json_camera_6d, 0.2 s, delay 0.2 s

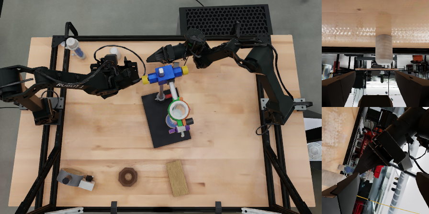R -45 -189 886, -96 27 -6, 10 11 -99, 62. L -182 -198 928, -2 -73 68, -100 4 1, 62. Camera 949, -1 -21 -98
{"right": {"position": [-0.045, -0.189, 0.886], "rotation": [0.265, 0.955, 0.133, 0.099, 0.111, -0.989], "gripper": 0.062}, "left": {"position": [-0.182, -0.198, 0.928], "rotation": [0.030, 0.684, 0.729, -0.999, 0.035, 0.007], "gripper": 0.062}}

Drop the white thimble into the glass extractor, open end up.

{"right": {"position": [-0.045, -0.189, 0.886], "rotation": [0.265, 0.955, 0.135, 0.100, 0.112, -0.989], "gripper": 0.063}, "left": {"position": [-0.190, -0.206, 0.933], "rotation": [0.045, 0.679, 0.733, -0.998, 0.064, 0.002], "gripper": 0.062}}
